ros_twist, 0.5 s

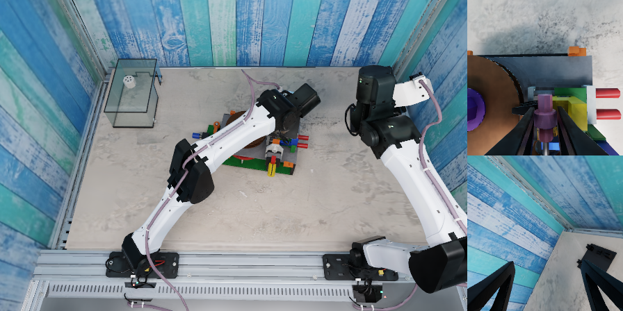R 365 -333 358, 78 -57 -26, -57 -47 -68, 68. L 371 -81 156, 48 -4 -88, -16 -99 -4, 21. Camera -177 29 949, 49 2 -87, 2 -100 -2

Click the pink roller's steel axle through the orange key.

right_twist: {linear: {x: 0.000, y: 0.000, z: 0.000}, angular: {x: 0.00, y: 0.00, z: 0.00}}
right_gripper: {position: 0.068}
left_twist: {linear: {x: -0.003, y: 0.002, z: 0.001}, angular: {x: 0.01, y: 0.01, z: 0.00}}
left_gripper: {position: 0.000}
